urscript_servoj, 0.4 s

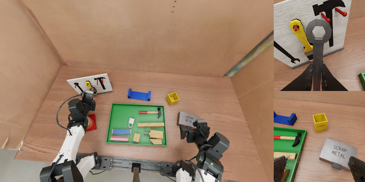R joints -31 38 38 -41 -32 -26, 235 -286 205, 81 13 -57, 16 -99 1, 96. L joints 18 71 36 8 12 21, 377 339 176, 89 7 -45, -4 -97 -23, 15. Camera 62 10 881, 48 3 -87, 8 -100 1
servoj([-0.5426, 0.6686, 0.6545, -0.7215, -0.5581, -0.4563]) # right
rq_move(2) # right
servoj([0.3094, 1.2307, 0.6365, 0.1441, 0.2074, 0.3671]) # left
rq_move(217) # left

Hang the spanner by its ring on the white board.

rq_move(0) # right
servoj([0.4809, 1.3661, 0.4701, 0.6220, 0.2682, 0.1441]) # left
rq_move(255) # left
